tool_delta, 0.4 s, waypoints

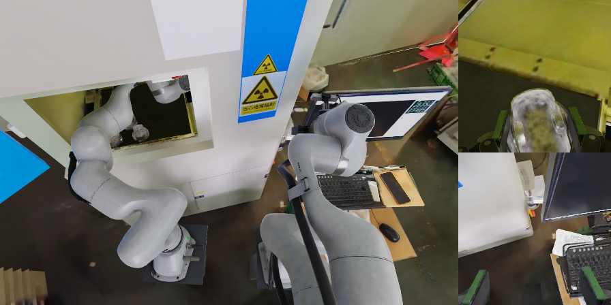R 309 739 489, 1 89 46, 100 0 -2, 86. L -318 960 964, -46 61 64, 82 2 57, 59. Camera 1365, 2 88 48, 100 -2 0

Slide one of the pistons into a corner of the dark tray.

L484538549499502499459
